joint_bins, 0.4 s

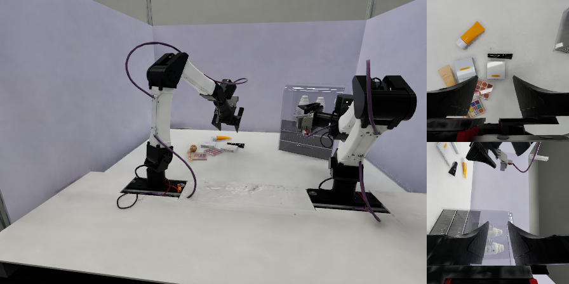R joints -7 52 9 48 -61 -91, 279 -210 225, 60 80 4, -13 4 99, 44. L joints -33 98 68 -12 -13 -11, 398 85 116, 73 -20 -65, -28 -96 -1, 85. Camera -674 9 403, 94 13 -32, 14 -99 0

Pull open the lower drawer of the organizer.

197 84 127 78 221 133 131 128 128 128 128 128 128 254
